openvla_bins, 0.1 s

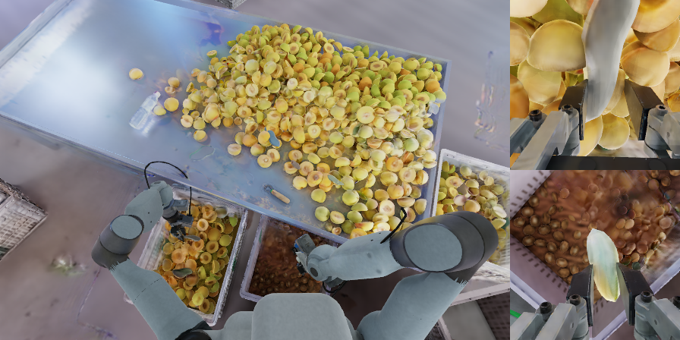R 181 345 1075, -4 31 95, 85 -49 19, 21. L -323 308 1323, 15 73 67, -5 68 -73, 30. Camera 1528, -2 -46 -89

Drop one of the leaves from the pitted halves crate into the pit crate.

127 135 136 129 127 123 0 129 123 118 128 128 128 0
